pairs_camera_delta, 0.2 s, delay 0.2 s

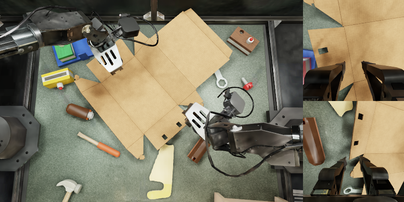R 122 63 638, -22 -8 97, -72 -66 -22, 27. L -119 -123 671, 20 20 96, 51 82 -28, 27. Camera 712, 0 -18 -98

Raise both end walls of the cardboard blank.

R: position x=-15 y=+6 z=-2 rotation rx=-2.5 ry=+0.8 rz=+8.2 grip=-1 | L: position x=-5 y=-51 z=+3 rotation rx=-7.1 ry=-1.1 rz=-4.4 grip=-1
